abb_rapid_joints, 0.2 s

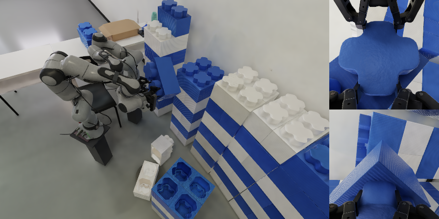R joints 31 -23 -4 -151 102 134 -45, 401 60 919, 23 93 -30, 5 -32 -94, 54. L joints -5 -79 -81 -168 13 136 -26, 309 104 898, 89 45 -10, 6 -33 -94, 55. Camera 830 -780 1866, -26 58 -77, 89 46 5
T_ROB_R: MoveAbsJ [31.1,-22.6,-3.6,-150.9,101.5,133.9,-44.9], vmax, fine, tool0;
T_ROB_R: g_MoveTo 54.5;
T_ROB_L: MoveAbsJ [-5.4,-78.7,-80.7,-167.5,12.7,135.7,-26.3], vmax, fine, tool0;
T_ROB_L: g_MoveTo 54.8;

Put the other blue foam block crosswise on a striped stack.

T_ROB_R: MoveAbsJ [31.1,-22.9,-3.5,-151.2,101.6,133.8,-45.0], vmax, fine, tool0;
T_ROB_R: g_MoveTo 14.9;
T_ROB_L: MoveAbsJ [-5.6,-78.8,-80.5,-167.6,12.8,135.5,-26.1], vmax, fine, tool0;
T_ROB_L: g_MoveTo 15.3;
